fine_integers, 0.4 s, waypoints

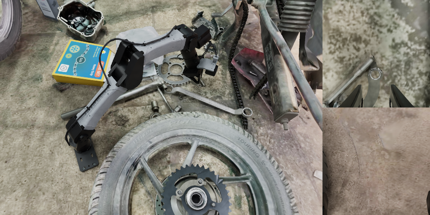R 277 -443 300, 47 1 -88, 1 -100 -1, 98. L 549 470 50, 30 -27 -91, -72 -69 -4, 29. Camera 152 13 771, 22 46 -86, 91 -42 0
27665,-44307,30019,-30346,-158,-7628,9820,54908,46978,4968,27103,-11699,5939,2867

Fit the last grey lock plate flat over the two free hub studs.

27666,-44304,30042,-30341,-141,-7643,9820,55443,47984,3707,26729,-11638,6180,2934
